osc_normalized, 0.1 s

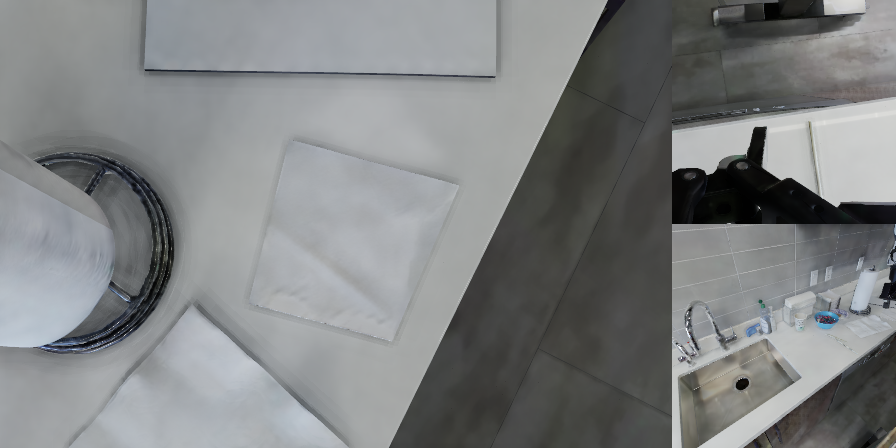R 156 381 308, -14 -26 -95, -99 10 11, 88. Camera 575 483 743, 13 8 -99, 49 -87 0

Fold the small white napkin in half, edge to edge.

[0.166, 0.015, -0.065, 0.069, -0.003, 0.027, -0.98]
